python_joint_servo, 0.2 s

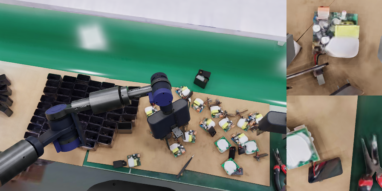R joints 119 -69 -67 -105 14 138 -4, 426 -472 92, 3 1 -100, 0 -100 -1, 90. L joints 28 104 -32 -55 -71 89 67, 355 -114 61, -36 -29 -89, -64 77 0, 64. Camera 7 -38 1205, 42 6 -91, 15 -99 0
right.servo_j([2.081, -1.200, -1.176, -1.828, 0.238, 2.411, -0.068])
right.gripper.move(0.090)
left.servo_j([0.487, 1.809, -0.556, -0.960, -1.241, 1.552, 1.165])
left.gripper.move(0.064)

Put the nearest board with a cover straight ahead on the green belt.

right.servo_j([2.084, -1.203, -1.180, -1.826, 0.235, 2.411, -0.066])
left.servo_j([0.503, 1.833, -0.533, -0.918, -1.239, 1.525, 1.209])
left.gripper.move(0.063)
